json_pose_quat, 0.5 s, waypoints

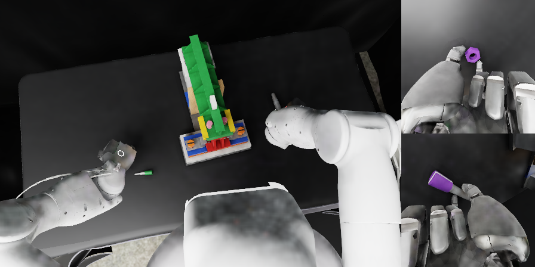R 474 -266 13, 9 15 -98, -29 95 12, 27, tips -44 -78 196, -40 -113 195, -23 -78 94, -2 -80 88, 17 -86 79. L 383 284 18, 9 33 -94, 97 -26 0, 46, tips -56 69 192, -55 126 193, -27 82 91, -7 83 86, 12 89 76. Camera 188 52 1101, 23 -3 -97, -13 -99 0
{"right": {"position": [0.474, -0.266, 0.013], "rotation": [0.056, -0.142, 0.986, 0.069], "gripper": 0.027, "thumb": [-0.044, -0.078, 0.196], "index": [-0.040, -0.113, 0.195], "middle": [-0.023, -0.078, 0.094], "ring": [-0.002, -0.080, 0.088], "little": [0.017, -0.086, 0.079]}, "left": {"position": [0.383, 0.284, 0.018], "rotation": [0.103, -0.782, -0.599, -0.138], "gripper": 0.046, "thumb": [-0.056, 0.069, 0.192], "index": [-0.055, 0.126, 0.193], "middle": [-0.027, 0.082, 0.091], "ring": [-0.007, 0.083, 0.086], "little": [0.012, 0.089, 0.076]}}

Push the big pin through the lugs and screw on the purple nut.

{"right": {"position": [0.473, -0.266, 0.013], "gripper": 0.030, "index": [-0.040, -0.112, 0.195], "middle": [-0.022, -0.078, 0.094]}, "left": {"position": [0.384, 0.285, 0.014], "rotation": [0.100, -0.783, -0.598, -0.139], "gripper": 0.022, "thumb": [-0.052, 0.077, 0.190], "index": [-0.052, 0.120, 0.192]}}
